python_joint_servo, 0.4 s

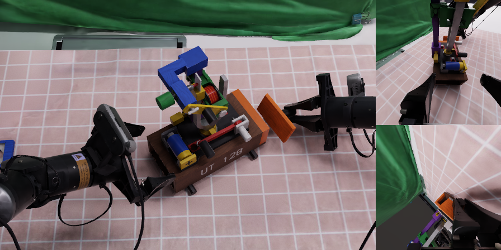R joints -9 132 -88 72 58 5, 499 -177 45, 33 77 -55, -71 -19 -68, 18. L joints -12 97 -46 80 -40 -51, 364 85 117, 46 -73 -50, -85 -53 0, 97. Camera -1 14 861, 49 1 -87, 3 -100 0
right.servo_j([-0.149, 2.308, -1.537, 1.262, 1.016, 0.082])
right.gripper.move(0.018)
left.servo_j([-0.205, 1.701, -0.799, 1.400, -0.692, -0.895])
left.gripper.move(0.097)

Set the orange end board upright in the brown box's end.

right.servo_j([-0.150, 2.347, -1.533, 1.290, 1.045, 0.088])
right.gripper.move(0.000)
